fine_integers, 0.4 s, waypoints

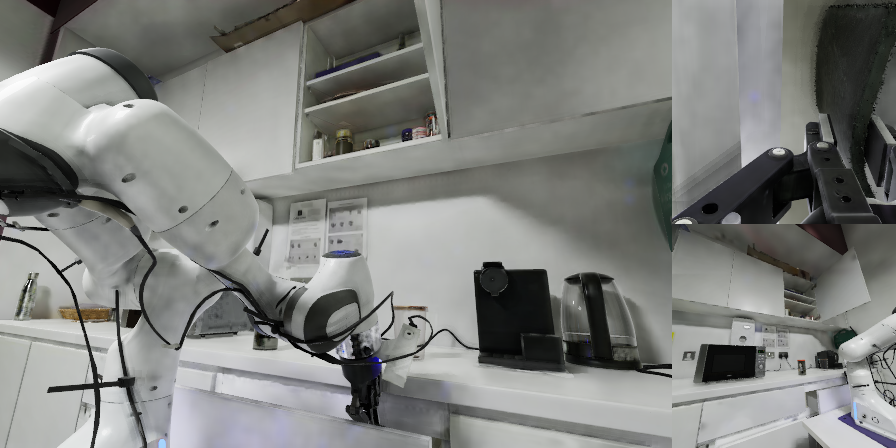R 276 -313 316, 47 3 -88, -88 -2 -47, 22. Camera -373 -580 529, 85 47 25, 48 -88 3
27579,-31294,31631,-19604,19135,-4650,2188

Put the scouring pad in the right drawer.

25302,-32422,36413,-19835,20236,-3670,2240
